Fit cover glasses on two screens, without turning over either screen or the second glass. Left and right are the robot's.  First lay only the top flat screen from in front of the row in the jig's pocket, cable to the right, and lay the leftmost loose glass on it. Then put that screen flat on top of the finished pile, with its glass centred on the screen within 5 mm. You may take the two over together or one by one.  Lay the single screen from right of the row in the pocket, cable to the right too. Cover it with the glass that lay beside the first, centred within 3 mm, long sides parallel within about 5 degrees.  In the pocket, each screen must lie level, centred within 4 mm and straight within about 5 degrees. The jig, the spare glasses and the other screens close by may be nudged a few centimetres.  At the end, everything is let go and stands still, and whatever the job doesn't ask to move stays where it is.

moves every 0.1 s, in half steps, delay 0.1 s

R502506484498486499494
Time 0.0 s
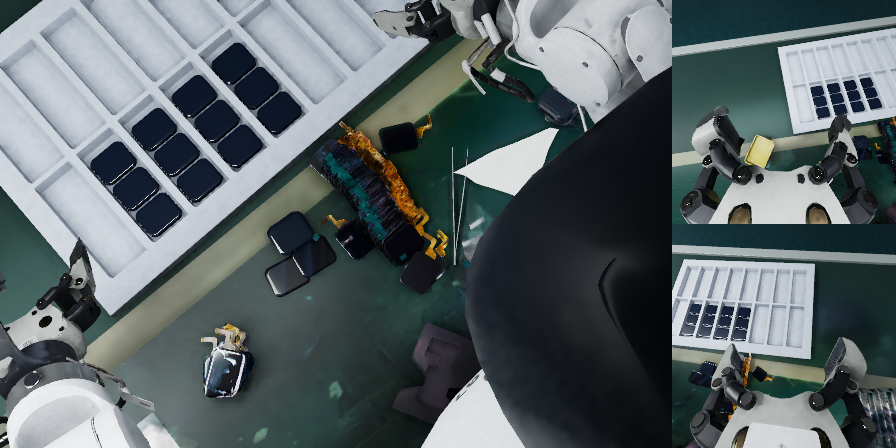C578 R516723360439558554568503573121e607717277 L421716281456556570585501553120e469702164

R502514468496472495494
R508518463496468492488
R509518462496466492490
R509520462499464492488
R508522463499464492491
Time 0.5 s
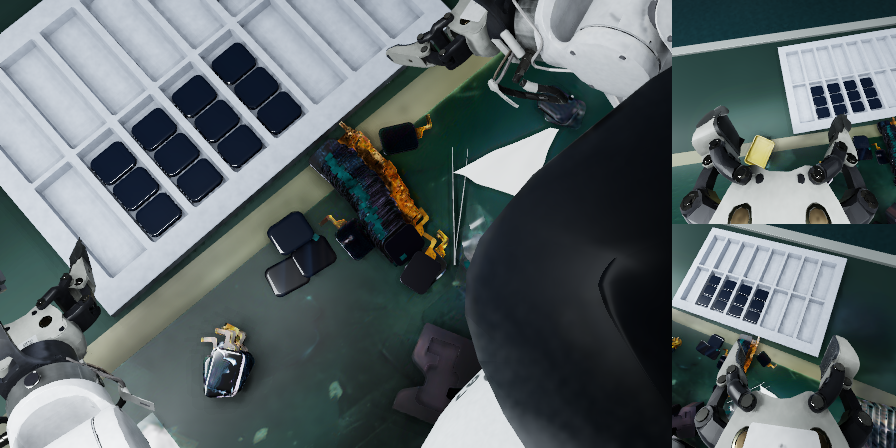C578 R515726351430562534546503589108e613715279 L421716281456556570585501553120e469702164

R509524462497464490488
R508522463497464490491
R508522463499466492488
R505520464499464492491
R505520461500464490488e527474544
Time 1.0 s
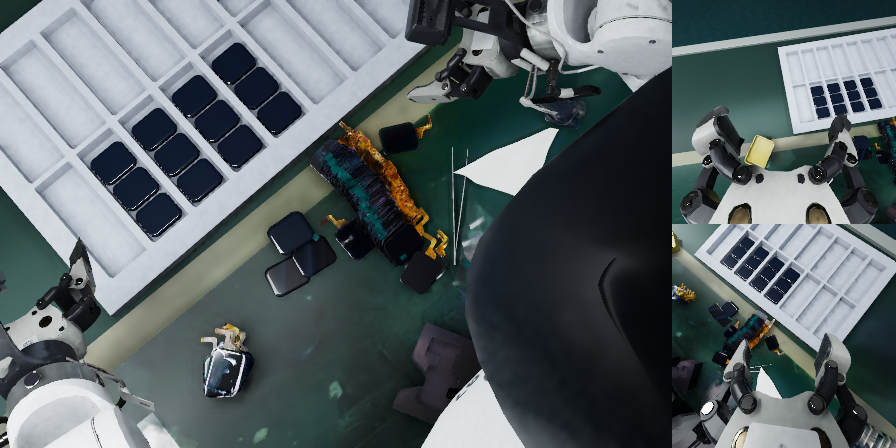C578 R517731339427568508513502599091e620711286 L421716281456556570585501553120e469702164

R505518464502464491492e524472547
R503520460502462491488
R504520462502464491491
R504518462503464492488
R504520462503464492492e514462557
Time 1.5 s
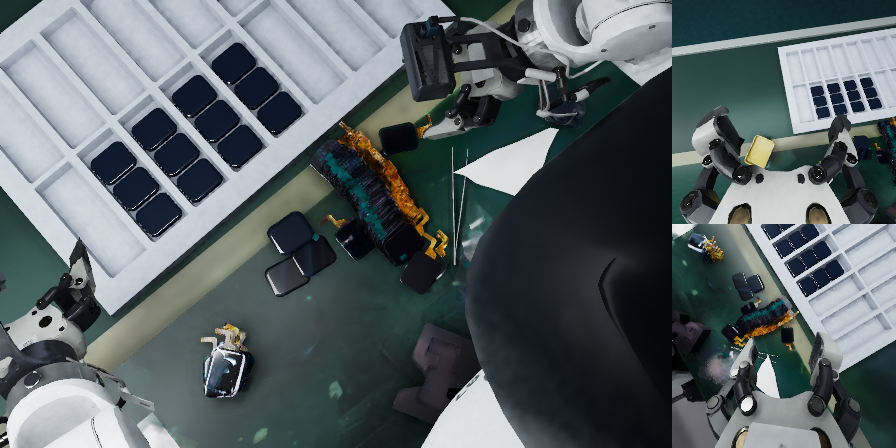C578 R518736328433573485479502598074e624705296 L421716281456556570585501553120e469702164

R502520461503464492488e512458563
R507522462506462489491
R503518460505462491488
R502516461505462494492e487474546
R501516463505464494489e486472547
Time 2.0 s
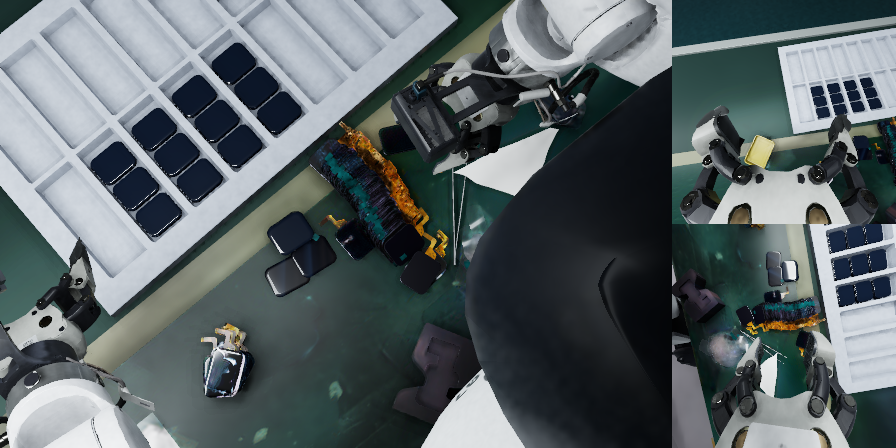C578 R519741317447578466447501585058e623699308 L421716281456556570585501553120e469702164

R505520464506464492492
R501518460506462495489
R499518459506462495492e479436572
R506518466509462495495
R506518469509464495500
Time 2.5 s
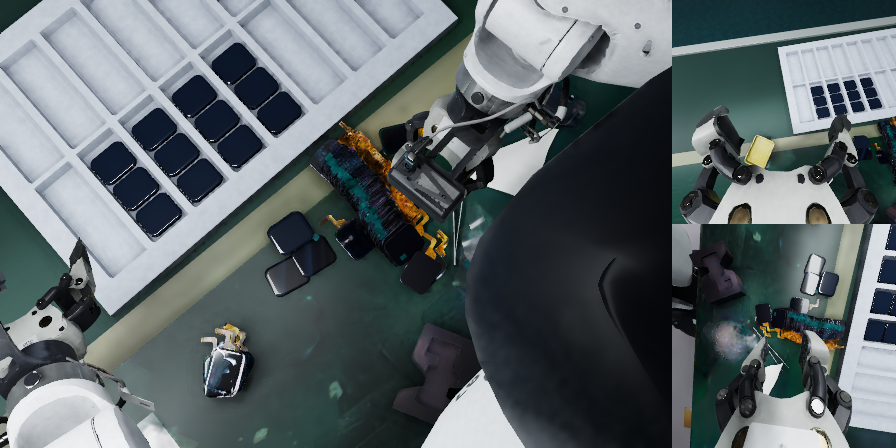C578 R519746305464581454422501563044e618689321 L421716281456556570585501553120e469702164

R506518466509462495500
R504518465511462496500
R503518467511462496500
R501518463510462497500e431448540
R502518468510464497500
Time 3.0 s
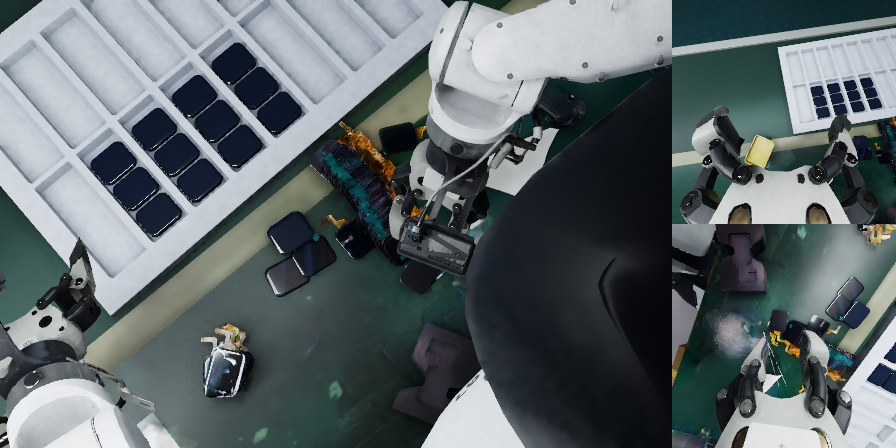C578 R520751294483585451406500533044e606675334 L421716281456556570585501553120e469702164

R501516476508470499500
R500514480506476499500
R501514486504488498500e467478510
R502514491
R502512494
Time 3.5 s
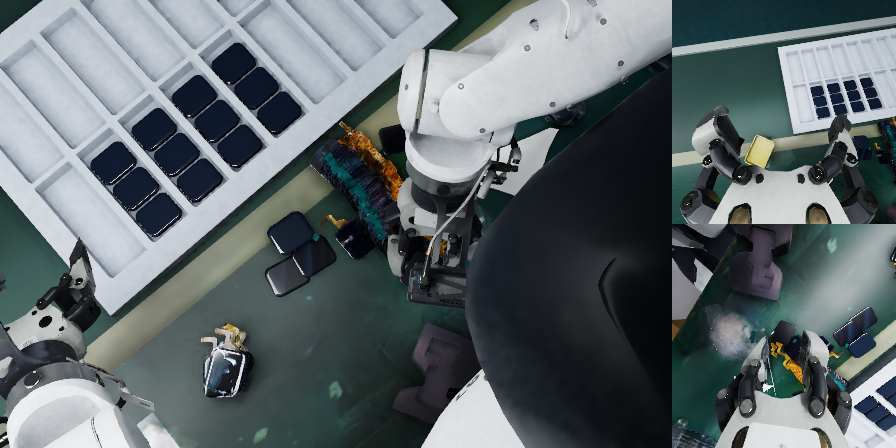C578 R520755288494588453401500514044e594669338 L421716281456556570585501553120e469702164

R501510493
R500512490e478476508
R502514491e473470509
R503510500
R499506502
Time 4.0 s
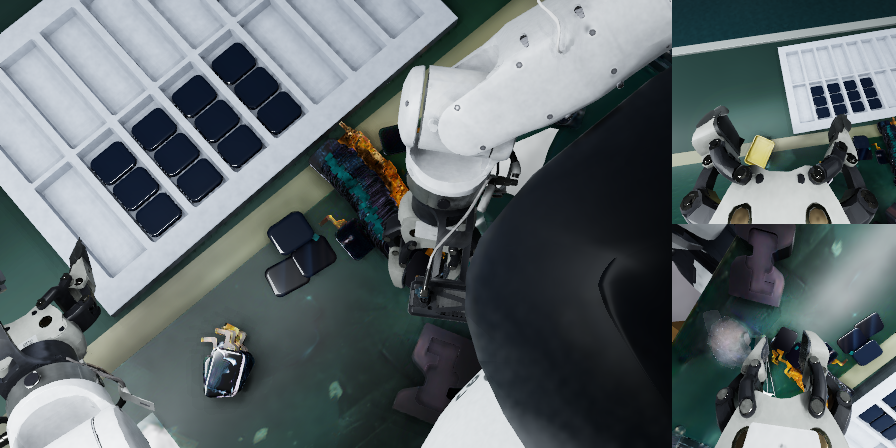C578 R521758285494588453401501514044e590666339 L421716281456556570585501553120e469702164

hold
hold
hold
hold
R504502485506504499540
R509502469511510499540
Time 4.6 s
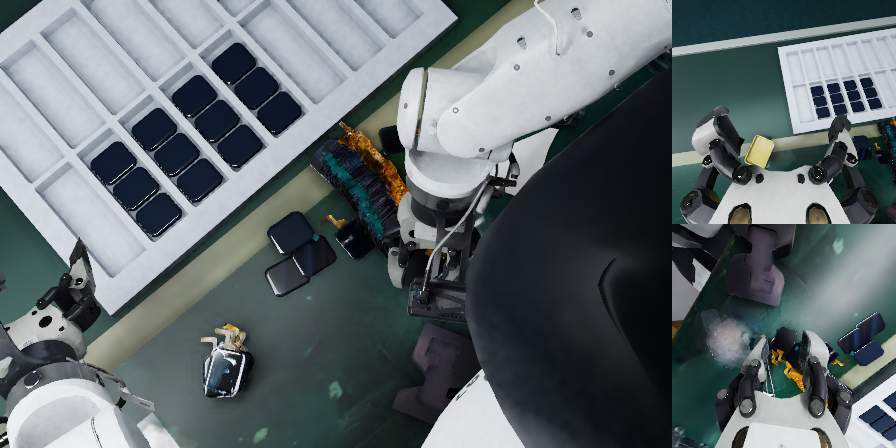C578 R521759286493589454401500515050e589666339 L421716281456556570585501553120e469702164

R519502444514514495539
R523504434516516495520e474506498
R526504424518516493508e465516493
R525502428518516493500
R519500449508508496500
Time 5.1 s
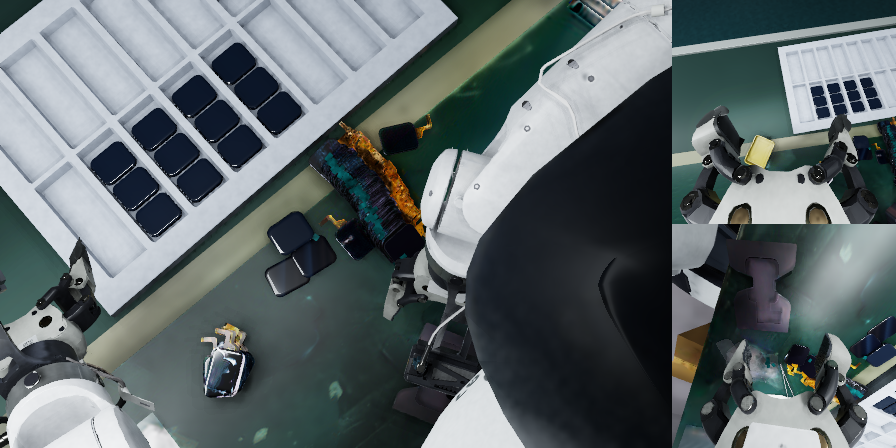C578 R524760273490595471405500532093e585668339 L421716281456556570585501553120e469702164

R515510461505504496500
R511522470508508496500
R512516471
R507518488
R501522498
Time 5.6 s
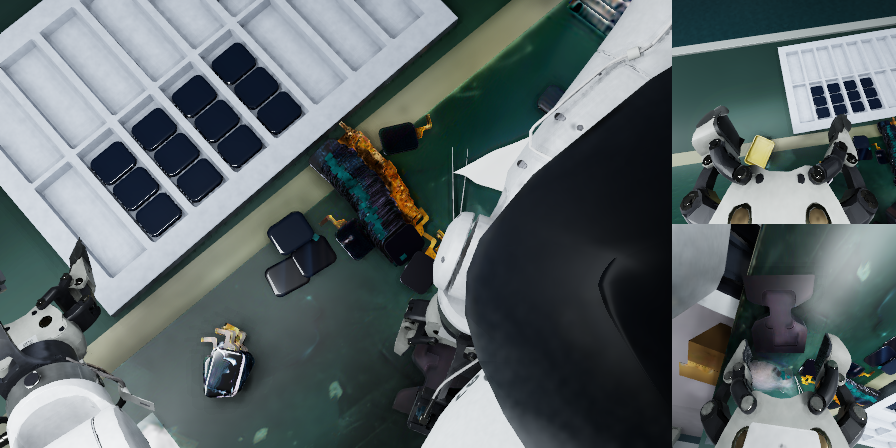C578 R526763265491597477407500537093e579673336 L421716281456556570585501553120e469702164

R504520498
R504516498
R501514498
R501510498
R500500500502500501494
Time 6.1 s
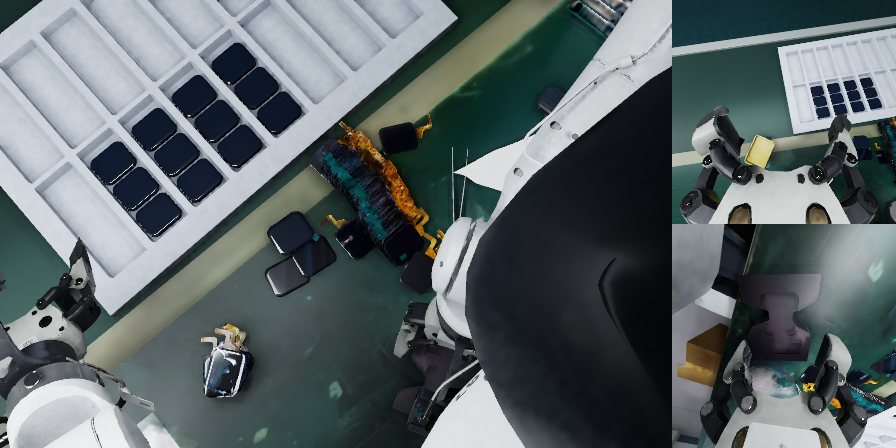C578 R527767265491597477407500537094e578675335 L421716281456556570585501553120e469702164

R499492502502500501494
R499494502500500500488
R498496503500500500488
R496498502502500501488
R495498504500502503488
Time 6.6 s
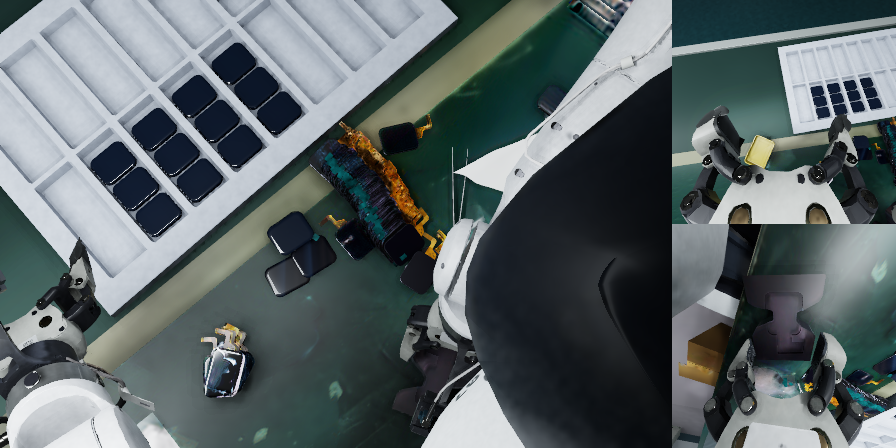C578 R528767265492597477407501536082e578675335 L421716281456556570585501553120e469702164

R494498505500502503488
R495500504502500501494
R495500504502500501494
R498498509500512500494
R502496514500522500504
